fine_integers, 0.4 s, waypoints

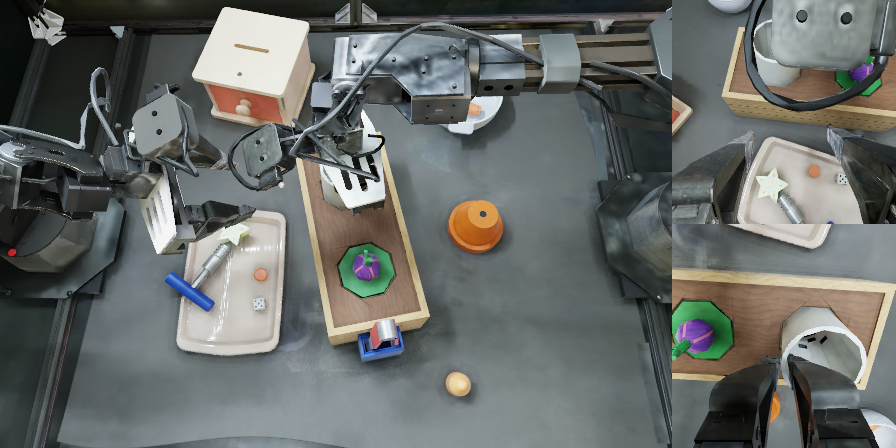R 20 4 150, -2 2 -100, 96 27 -1, 5. L -7 141 197, 27 -71 -65, -93 -36 1, 57. Camera -249 1 696, 37 4 -93, 2 -100 -4
1983,423,14961,-18899,-24792,-35,463,-717,14111,19703,20544,-14007,9359,5740

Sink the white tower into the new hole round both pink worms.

2079,410,14875,-18929,-24758,-37,5340,-727,14101,19700,20539,-14009,9352,5840
